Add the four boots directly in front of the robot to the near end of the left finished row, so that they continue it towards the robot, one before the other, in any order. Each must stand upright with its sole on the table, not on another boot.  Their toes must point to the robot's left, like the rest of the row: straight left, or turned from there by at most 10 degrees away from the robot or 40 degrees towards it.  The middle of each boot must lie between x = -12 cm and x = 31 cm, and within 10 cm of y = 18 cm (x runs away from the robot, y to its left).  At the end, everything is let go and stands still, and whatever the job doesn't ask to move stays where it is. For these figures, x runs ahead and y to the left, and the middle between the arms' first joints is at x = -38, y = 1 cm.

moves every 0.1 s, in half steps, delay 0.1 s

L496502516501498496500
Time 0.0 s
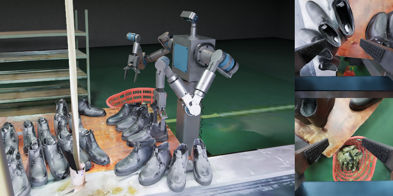C520 R460662791481598488417491555093e485636843 L514669592499600499465501594092e562639593

L492506531502498494500
L486510561504498489500
L479512584507496486500e461488530
L472514603509494482500e454482536
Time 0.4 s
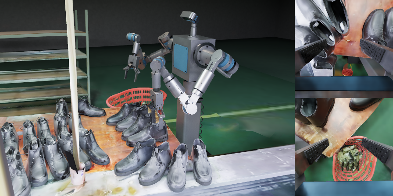C520 R460662791481598488417491555093e485636843 L512672602505600502463500593092e557639599

L471516611510494478500
L468516618510494478500
L469516617510494480500
L474514603509494482500e461470535
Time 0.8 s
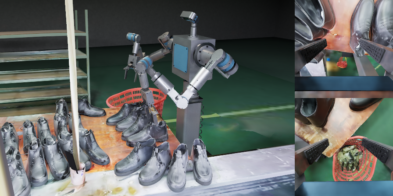C520 R460662791481598488417491555093e485636843 L506676625521597511457500590092e547635609

L476512593508496484500e465464519
L482508566505498487500
L488504544503498493500
L496502522
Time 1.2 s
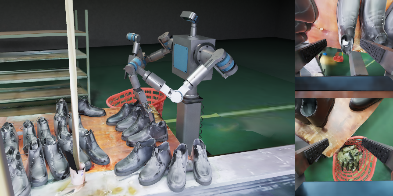C520 R460662791481598488417491555093e485636843 L501678642531594516454500589092e540629616

L500500504e500494489
Le500496487
hold
hold
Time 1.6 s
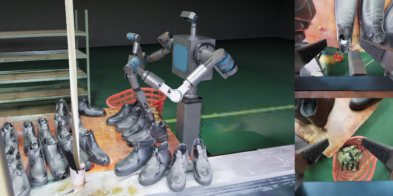C520 R460662791481598488417491555093e485636843 L501678644532593517454500589092e539628616

hold
L504516508
L508534514
L515554516
L522570517e530534483
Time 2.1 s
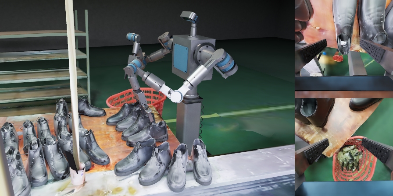C520 R460662791481598488417491555093e485636843 L501682646532593517454500589092e541630616

L521564512e527528480
L521552508
L514540507
L512534507
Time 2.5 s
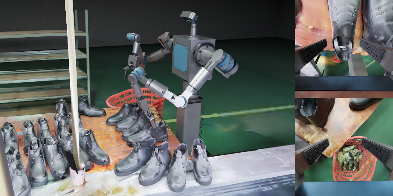C520 R460662791481598488417491555093e485636843 L505695649532593517454500589092e546636614

L507518503
L504504501
L500500500
hold
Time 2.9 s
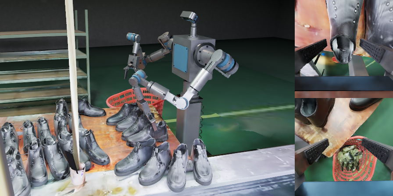C520 R460662791481598488417491555093e485636843 L507698649532593517454500589092e548639614

hold
L500500500500502500460
L500500500500502500460
L500500500500500500460
L500500500500500500460
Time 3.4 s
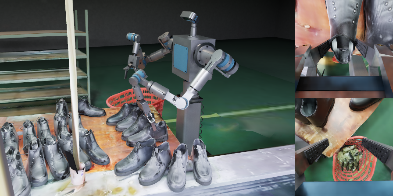C520 R460662791481598488417491555093e485636843 L507698649532593517454499589064e548639614

L500500500500500500460
L500500500500500500460
L500480500
L500458500
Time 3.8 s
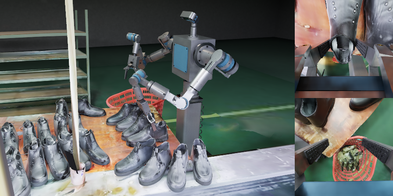C520 R460662791481598488417491555093e485636843 L507698649532593517454500589064e547638614

L502442501
L500434500
L500462500
L500490500e495490490
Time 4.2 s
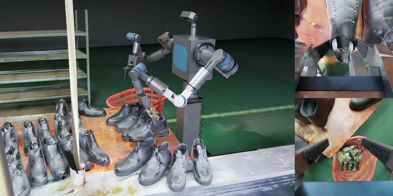C520 R460662791481598488417491555093e485636843 L507687648532593516454500589064e545635614

L500500500e500494489
hold
hold
hold
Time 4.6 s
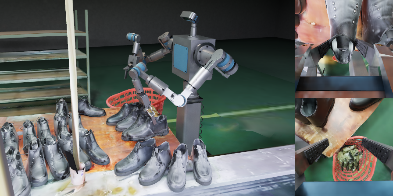C520 R460662791481598488417491555093e485636843 L507687649532593517454500589064e544634613

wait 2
L485498490500488500490
L467496479500478500490
L441480459500464500490
L422468445500450500490
L411456441499446502490
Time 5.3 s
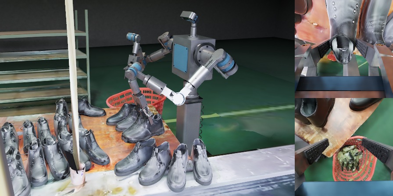C520 R460662791481598488417491555093e485636843 L498684643529593523436501577064e542629611

L405444441499444502490
L405462456500442500490
L405480469501438503490
L412494490499438502490
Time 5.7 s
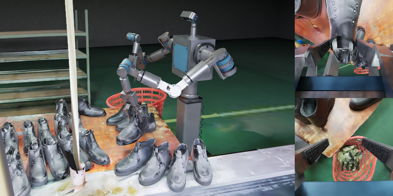C520 R460662791481598488417491555093e485636843 L479676631516593532409501542064e536617607

L414496508500440500490
L418498518500442500490
L418498525499440502490
L414508525501440503490
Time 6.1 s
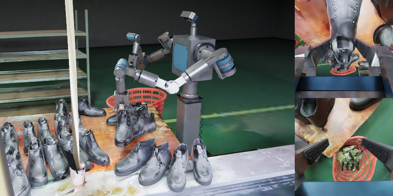C520 R460662791481598488417491555093e485636843 L461676633500594535400502495064e534613610

L411516520502440501490e491492518
L404524507500440500490e485474516
L398530494499444502490
L436552495499468502490
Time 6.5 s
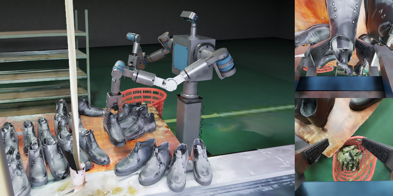C520 R460662791481598488417491555093e485636843 L441680636484593532413502451064e531611614

L475574497498490499490
L494570500
L500556500e504514495
L498542499e505512491
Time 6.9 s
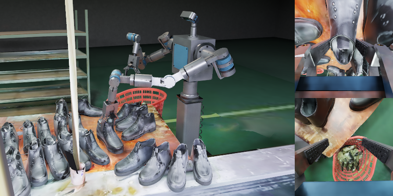C520 R460662791481598488417491555093e485636843 L435694635481594529418501442064e529608618

L499532497e504510495
L500516500499500502523e504512495
L500504500499500502523e507514494
L501504498500500500521
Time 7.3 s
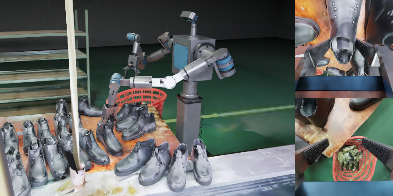C520 R460662791481598488417491555093e485636843 L434698636479593529418500443073e530608617

L501502498500500500506
hold
hold
hold
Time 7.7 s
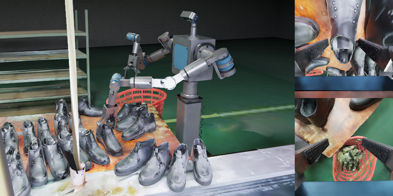C520 R460662791481598488417491555093e485636843 L434698636479593529418500443085e530609616

hold
L504480495
L507458488
L517430477500500500506
L524408471500500500506
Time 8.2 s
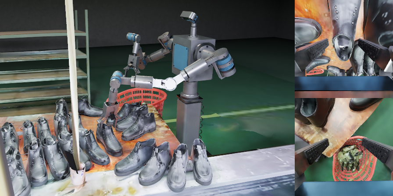C520 R460662791481598488417491555093e485636843 L435692635479593529418500443085e531610614

L554424505496528499507
L576438541493556502500
L585472570491570501500
L590498585489576500500e502516507
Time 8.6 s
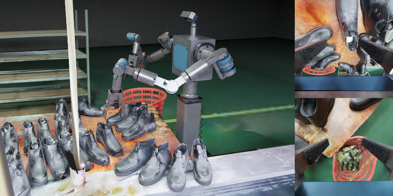C520 R460662791481598488417491555093e485636843 L447676638486594530405496468091e533612610

L592506590489578500500e501516513
L592504590489580500500
L590504589489578500500
L588502591489578502500
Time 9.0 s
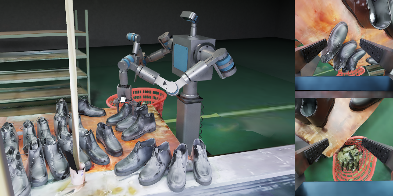C520 R460662791481598488417491555093e485636843 L466676656503597525404496527091e533615614

L582504584489572500500
L574504575491564501500e489494530
L552502554493546502500e491490518
L536500535496530500500
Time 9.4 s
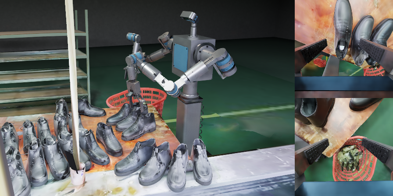C520 R460662791481598488417491555093e485636843 L482677674512598514429498571091e531616621

L517498517498514499500
L504500506
hold
hold
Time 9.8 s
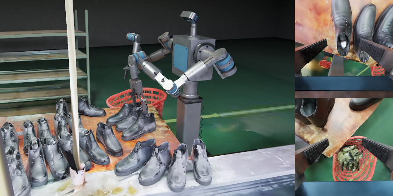C520 R460662791481598488417491555093e485636843 L485677677513598511437500577091e530616623

hold
L506516502
L513532505
L517556506500502500500
L516574508
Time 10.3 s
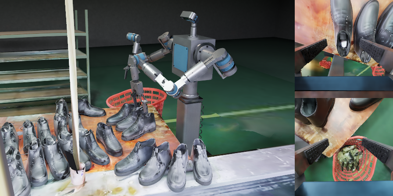C520 R460662791481598488417491555093e485636843 L487681678514598511437500578091e532619623

L514570507
L509556505
L505544504
L504532506e515528516
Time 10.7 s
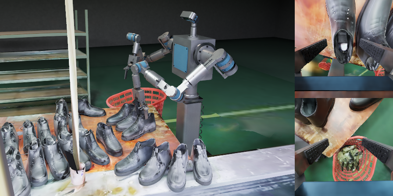C520 R460662791481598488417491555093e485636843 L489694680513598511438499578091e535626623

L503518503e511522515
L502506501
hold
hold
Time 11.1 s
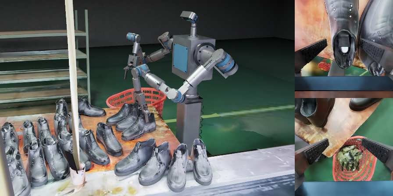C520 R460662791481598488417491555093e485636843 L490699680514598511437500578091e537629625

hold
L500500500500502500460
L500500500500502500460
L500500500500500500460
L500500500500500500460
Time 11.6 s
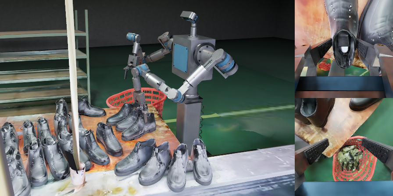C520 R460662791481598488417491555093e485636843 L490699680513598511438500579065e537629625

L500500500500500500460
L500500500500500500460
L500478500
L500458500
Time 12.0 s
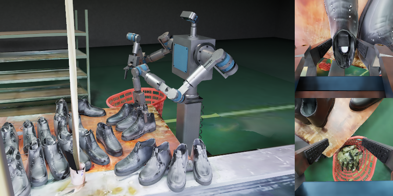C520 R460662791481598488417491555093e485636843 L490698679514598511438500578065e537629625

L500444500
L499434502
L500462500
L500490500
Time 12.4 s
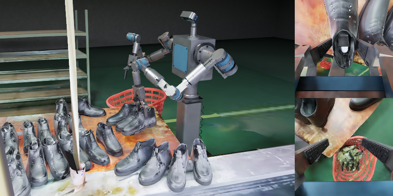C520 R460662791481598488417491555093e485636843 L490688679514598511438500578065e535625625

hold
hold
hold
L493486491500490500490
L488474481500478500490
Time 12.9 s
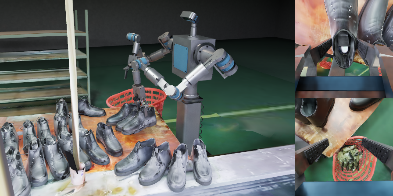C520 R460662791481598488417491555093e485636843 L490686679514598511437500577065e534624625

L479466464500462500490
L473464452500450500490
L466478442500444500490
L464494442500442500490e511498455
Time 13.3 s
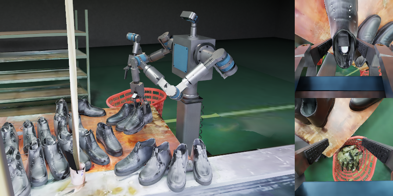C520 R460662791481598488417491555093e485636843 L486680672511598515416501554065e535624621

L460498442500440500490e511496455
L456498445499440502490
L456500452499440502490
L453502455500440500490
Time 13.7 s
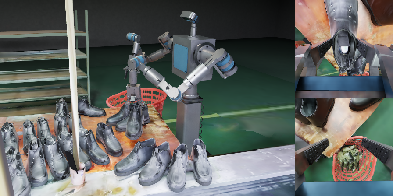C520 R460662791481598488417491555093e485636843 L478679659503598517400501510065e537623614

L450500458500440500490
L449500459500440500490
L453506461500444500490
L457510460499448502490e502500494
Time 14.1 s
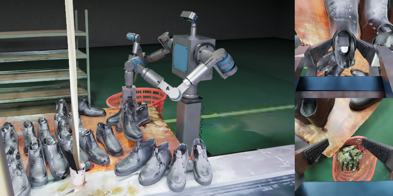C520 R460662791481598488417491555093e485636843 L468680650496599516407502464065e537624613

L476544478499472502490e512518496
L496578494
L502574501
L502558501
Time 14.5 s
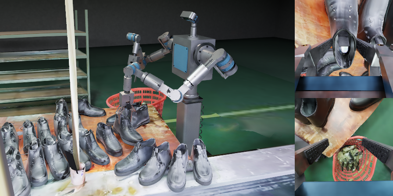C520 R460662791481598488417491555093e485636843 L463690647492598515414501449065e539627613

L498542499
L500534500
L500518500500500500523
L501506498500500500523
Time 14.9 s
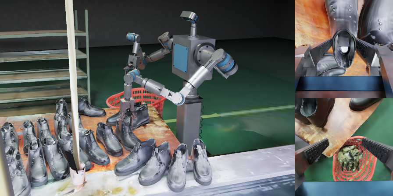C520 R460662791481598488417491555093e485636843 L463699647492598515414501448065e542631613

L500500500500500500520
L500500500500500500506
hold
hold
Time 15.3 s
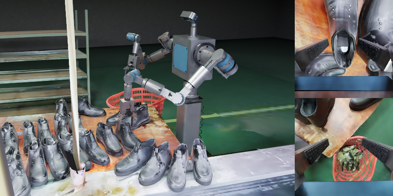C520 R460662791481598488417491555093e485637843 L463699647492598515414501449085e542631613

R503504475497502501500 L503478497
R504508450495504502500 L505456493
R508514415492504504500e485506460 L507424486500502500507
R514520390490506503500e484508447 L511400481500502500507
R520522379488508504500 L533412451500508500506
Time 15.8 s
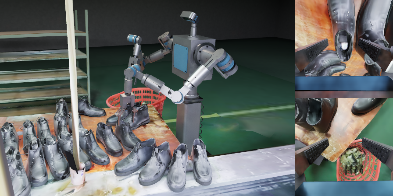C520 R462664778479597485420492560093e483639836 L464687645492598515414501449088e541628611

R525524371487508506500 L554428424500516500500
R533524373487508506500 L568454410500520500500e535512447
R539524374487508506500 L578472401500522500500e545520442
R545524376487508506500e516520418 L581482398500520500500
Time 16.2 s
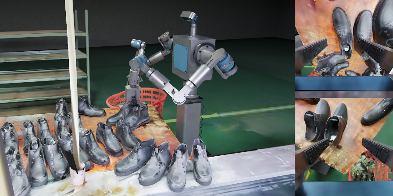C520 R467669751474594478425494566093e484644818 L476672629493598516408499461091e544625601

R551524376485508505500e521520420 L579482397500520500500
R554524384487508506500 L579480397501522498500
R555522393488508504500 L579480397501522498500
R548518418490504503500 L572482405500520500500
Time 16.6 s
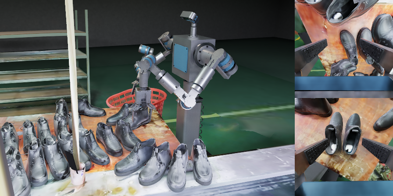C520 R477674726468590471430498572093e488648802 L492668607496598517403500478091e555626586

R536512443492504504500 L566484416500518500500e547494456
R517506472 L548488441498512499500e532496471
R505502491 L532492461498508499500
L515496482
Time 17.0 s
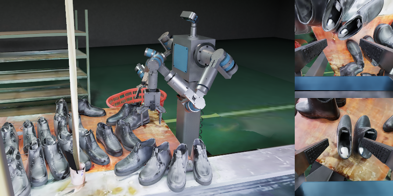C520 R484677716465588468432500573093e493650795 L504665591498599517401500489091e564625577

L504498495
hold
hold
R494518498
R489536494
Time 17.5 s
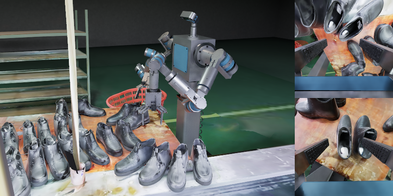C520 R483677715465588468432500573093e493651796 L506664590498599517400500491091e565625576

R480558486
R474572479
R475566480
R481552482
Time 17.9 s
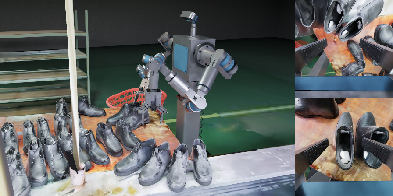C520 R479689712465588467432501574093e496654802 L506664590498599517400500491091e565625576

R483542487
R487532489
R494518493
hold
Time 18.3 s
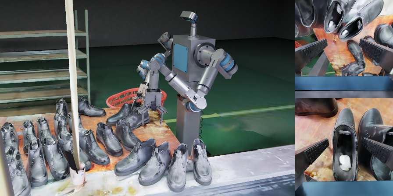C520 R476698709465588468433501574093e497655805 L506664590498599517400500491091e565625576

hold
hold
R500500500500500500460
R500498500500500500460
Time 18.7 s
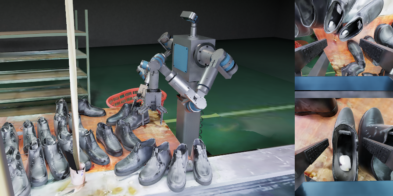C520 R476698709465588468433501574087e497655805 L506664590498599517400500491091e565625576

R499500502502500501460
R499500502502500501460
R500500500500500500460
R500500500500500500460
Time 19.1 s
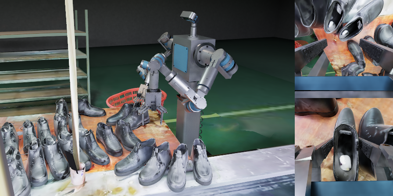C520 R476698709465588468433501574065e497655804 L506664590498599517400500491091e565625576

R500478500
R500458500
R500446500
R499434497
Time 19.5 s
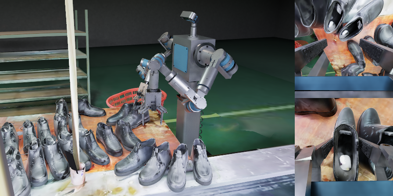C520 R476694711466589470433499574065e496654802 L506664590498599517400500491091e565625576

R499458497
R501490498
hold
hold
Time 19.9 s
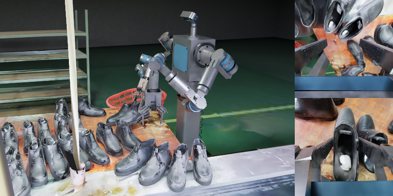C520 R476687710466589469433499574065e493652798 L506664590498599517400500491091e565625576

hold
R525500501500492500490
R548500503500484500490
R563500496501466498490
R574500489500448500490
R547502466500442500490
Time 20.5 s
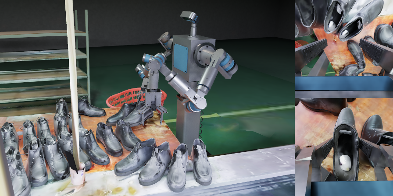C520 R487686709473589463419500559065e493652800 L506664590498599517400500491091e565625576

R517500442501440498490
R507498424499440497490
R505498412498440499490
R506498404498440499490
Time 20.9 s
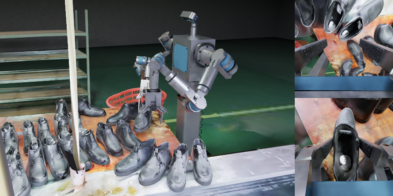C520 R492687696493589455401500515065e488647800 L506664590498599517400500491091e565625576

R508500400501440498490e491470422
R509496390499438497490e502462398
R509496386499440497490
R500512393501446498490
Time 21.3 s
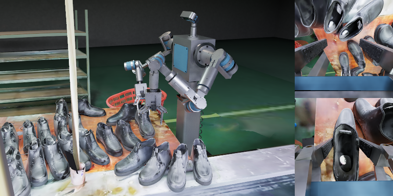C520 R493688674516589457405501467065e485639784 L506664590498599517400500491091e565625576

R494528397501450498490
R496538430501468498490e539460408
R500538460500486500490e540488445
R506538485
